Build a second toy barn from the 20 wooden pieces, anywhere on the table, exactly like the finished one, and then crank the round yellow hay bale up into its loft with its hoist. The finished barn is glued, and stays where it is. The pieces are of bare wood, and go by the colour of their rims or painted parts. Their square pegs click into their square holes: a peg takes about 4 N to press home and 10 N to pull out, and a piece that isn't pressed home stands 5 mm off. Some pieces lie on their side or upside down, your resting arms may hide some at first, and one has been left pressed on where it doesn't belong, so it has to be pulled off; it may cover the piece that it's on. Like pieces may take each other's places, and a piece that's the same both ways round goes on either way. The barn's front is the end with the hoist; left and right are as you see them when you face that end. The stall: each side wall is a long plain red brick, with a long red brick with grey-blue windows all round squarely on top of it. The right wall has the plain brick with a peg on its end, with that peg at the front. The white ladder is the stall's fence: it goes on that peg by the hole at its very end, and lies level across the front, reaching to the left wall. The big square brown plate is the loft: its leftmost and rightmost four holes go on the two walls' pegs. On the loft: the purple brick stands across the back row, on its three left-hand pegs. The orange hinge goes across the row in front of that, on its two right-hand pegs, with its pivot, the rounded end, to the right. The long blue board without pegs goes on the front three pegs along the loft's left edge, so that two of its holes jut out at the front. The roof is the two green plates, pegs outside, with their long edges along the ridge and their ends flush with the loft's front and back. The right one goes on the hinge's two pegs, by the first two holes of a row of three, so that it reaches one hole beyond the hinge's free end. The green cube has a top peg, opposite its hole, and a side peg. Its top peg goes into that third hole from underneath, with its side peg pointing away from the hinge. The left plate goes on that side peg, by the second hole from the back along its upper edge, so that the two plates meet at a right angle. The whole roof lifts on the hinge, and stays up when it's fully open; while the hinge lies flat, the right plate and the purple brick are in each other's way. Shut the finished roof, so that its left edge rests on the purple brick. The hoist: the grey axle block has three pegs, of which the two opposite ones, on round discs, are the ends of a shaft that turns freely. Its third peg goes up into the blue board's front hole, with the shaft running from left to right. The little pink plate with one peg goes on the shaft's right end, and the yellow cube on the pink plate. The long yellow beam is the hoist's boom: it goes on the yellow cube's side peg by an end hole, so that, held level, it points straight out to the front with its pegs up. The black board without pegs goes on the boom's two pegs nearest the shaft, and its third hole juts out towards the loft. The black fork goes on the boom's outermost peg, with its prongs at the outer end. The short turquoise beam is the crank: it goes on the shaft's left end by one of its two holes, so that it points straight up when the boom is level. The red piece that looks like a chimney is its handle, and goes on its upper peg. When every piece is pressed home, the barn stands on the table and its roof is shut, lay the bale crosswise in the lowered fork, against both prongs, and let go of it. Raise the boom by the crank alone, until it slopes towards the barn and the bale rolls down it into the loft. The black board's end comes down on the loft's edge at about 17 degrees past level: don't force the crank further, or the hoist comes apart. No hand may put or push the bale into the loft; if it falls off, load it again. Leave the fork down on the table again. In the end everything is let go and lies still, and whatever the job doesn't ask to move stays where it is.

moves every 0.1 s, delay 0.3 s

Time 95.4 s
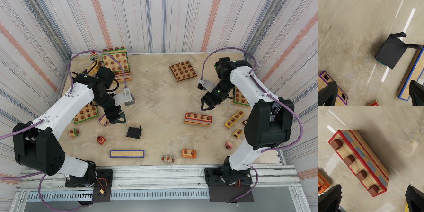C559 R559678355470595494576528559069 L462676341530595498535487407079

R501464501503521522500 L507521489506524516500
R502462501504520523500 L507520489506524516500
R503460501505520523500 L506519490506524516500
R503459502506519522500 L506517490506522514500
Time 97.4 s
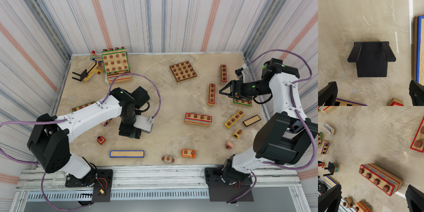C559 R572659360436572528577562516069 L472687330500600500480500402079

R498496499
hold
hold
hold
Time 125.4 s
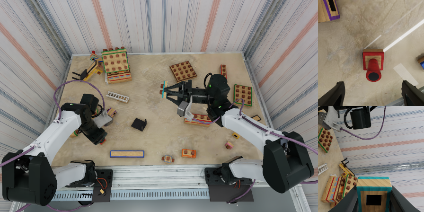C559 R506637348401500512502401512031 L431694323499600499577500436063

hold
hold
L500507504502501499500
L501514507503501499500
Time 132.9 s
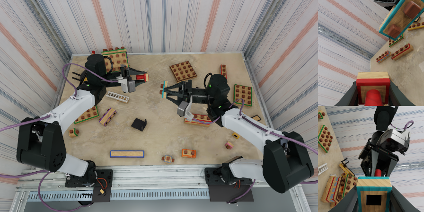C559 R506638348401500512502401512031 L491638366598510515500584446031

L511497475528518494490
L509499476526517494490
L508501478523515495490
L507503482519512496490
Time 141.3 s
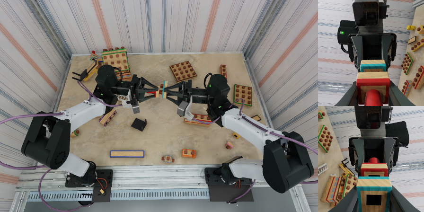C559 R506638348401500512502401512031 L502638348599501485498599488031

L497501503
L497501503
L497500502
L498500501
L498500501
L498500501
L498500501
L498500501
L498500501
L498499501
L498499501
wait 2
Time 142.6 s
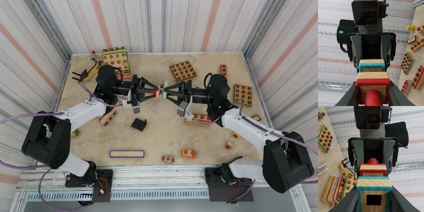C559 R506638348401500512502401512031 L502638348599501485497599488031

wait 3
L502499498
L504499497
L504499497
L504499497
L504499497
L503499497
L502499498
L502499498
L502499498
L501498499
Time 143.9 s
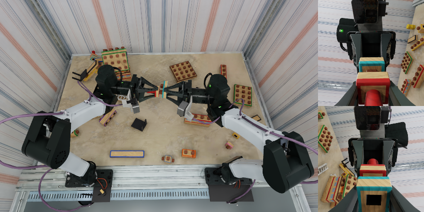C559 R506638348401500512502401512031 L502639349599501486497599488031

hold
hold
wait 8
L497499500
L495500501
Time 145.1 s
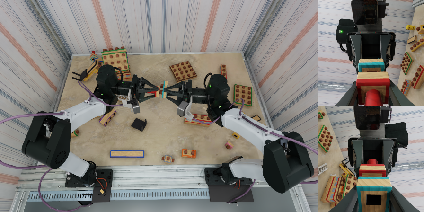C559 R506638348401500512502401512031 L502639348599501485497599488031

L494500501
L493500501
L493500501
L496499500
L497498499
L497498500
L496498500
L496498500
L496498500
L496498500
L496499500
L497499499
L497500500
L498500500
L498501501
L498501501
L498501501
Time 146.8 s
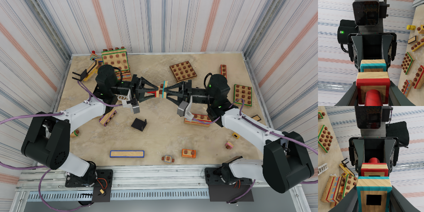C559 R506638348401500512502401512031 L502638348599501485497599488031

hold
hold
hold
hold
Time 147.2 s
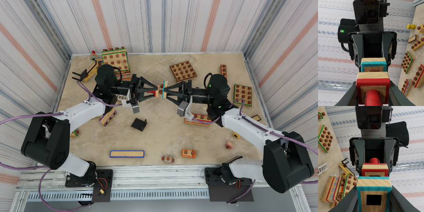C559 R506638348401500512502401512031 L501638348599501486498599488031

L501501499
L502501500
L502501500
L502501500
L502501500
L502501500
L502501500
L502501500
L502501500
L501501500
hold
L501501501
hold
L501501501
L500501501
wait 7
L501501500
L501502500
L501502500
L501502500
hold
hold
hold
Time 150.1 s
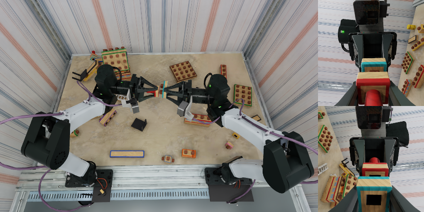C559 R506638348401500512502401512031 L502638348599501485497599488031

hold
L502501500
L503501500
L502501500
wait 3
L502500501
L504499500
L503499500
L503500500
hold
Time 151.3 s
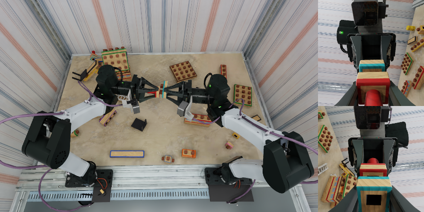C559 R506638348401500512502401512031 L502638348599501485497599488031

hold
hold
R498501499 L505500497500501501490
R496502497500499500490 L509500493500503500490
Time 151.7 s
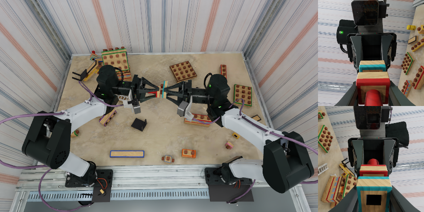C559 R506638348401500512502401512031 L503638348599501485498599488031

R493502496499498499490 L515500489500504500490
R491503495499497499490 L519500486500506500490
R491503495 L517500486500506500490
R492503495499497499490 L515500487500506501490
R492503494499497499490 L514500487500506501490
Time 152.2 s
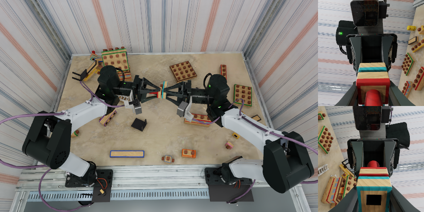C559 R505638348401500513502401512030 L504638348599501486498599488030

R492503494499496499490 L514500486500506501490
R492503494499496499490 L514500486499506501490
R492503494499496499490 L514500486499507501490
R492503494499497499490 L514500486499507501490
R495502496500497500490 L510500490500505501490
R497501497500498500490 L507500494500503501490
R499501498 L505500496
R500500499500499500490 L503500498499502501490
R501500500 L502500500499501501490
R502500500501500500490 L501500500
R503500500 L499500501
R505500500 L497500501
R505500500 L498500501
R504500499 L498500502
R504500499 L498500502
R504500499 L498500502
R503500499 L500500501
R501500499 L502500499
L501500499
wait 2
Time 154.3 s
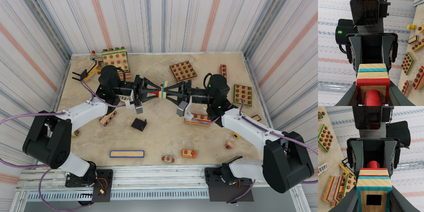C559 R506638348401500513502401512031 L505638348599501486497599488031

hold
hold
hold
hold
hold
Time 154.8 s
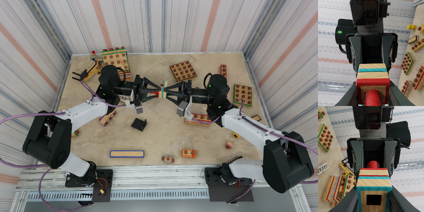C559 R506638348401500513502401512031 L505638348599501486497599488031

hold
hold
hold
hold
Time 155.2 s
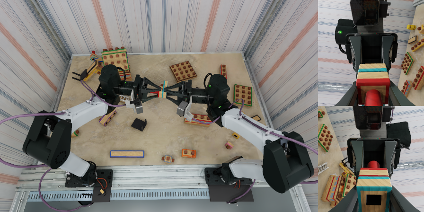C559 R506638348401500513502401512031 L505638348599501485497599488031

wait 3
R500500499500500500514
R500500499500500500513
R500499499500500500512
hold
R501499502
R501499503
R514502502497502499500 L487500505499499500490
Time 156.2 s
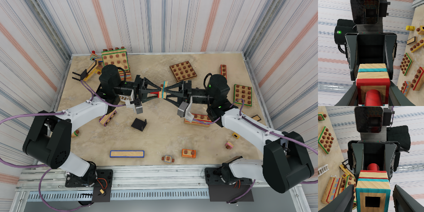C559 R506638347401500511501401512042 L505639348599502485496599487031

R527504501494502499500 L474502510497498502490
R522505504490503498500 L473503521495494503490
R507507506485501497500 L478502529493491504490
R494509508480501497500 L486499532494489504490
R490508512478502497500 L489499536493488504490
